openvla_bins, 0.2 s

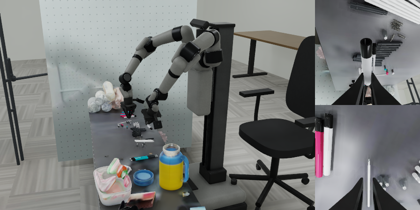R -185 74 2104, 0 94 35, 56 29 -77, 13. L -59 103 1877, -30 66 69, -87 10 -48, 9. Camera 826, 0 -94 -34

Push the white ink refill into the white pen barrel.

128 131 129 128 128 128 37 128 128 128 128 128 128 8
